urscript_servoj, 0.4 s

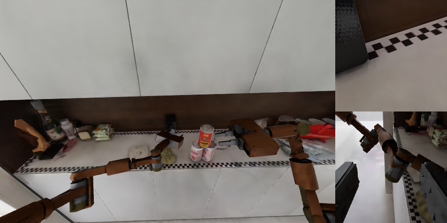R joints 125 -72 -72 -112 102 89 -35, 438 -194 292, 2 98 -17, 100 -2 0, 34. L joints 33 94 -26 -73 18 54 -73, 720 -42 64, 84 -41 -36, -44 -90 -2, 84. Base. Camera 114 3 618, 86 1 -52, 0 -100 -2
servoj([2.1866, -1.2510, -1.2626, -1.9470, 1.7854, 1.5546, -0.6106]) # right
rq_move(150) # right
servoj([0.5832, 1.6431, -0.4618, -1.2795, 0.3128, 0.9462, -1.2683]) # left
rq_move(1) # left
set_base([0.000, 0.000, 0.0000])

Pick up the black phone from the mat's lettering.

rq_move(151) # right
servoj([0.5400, 1.8193, -0.4687, -1.0246, 0.5715, 1.2331, -1.5467]) # left
set_base([0.000, 0.000, -0.0003])
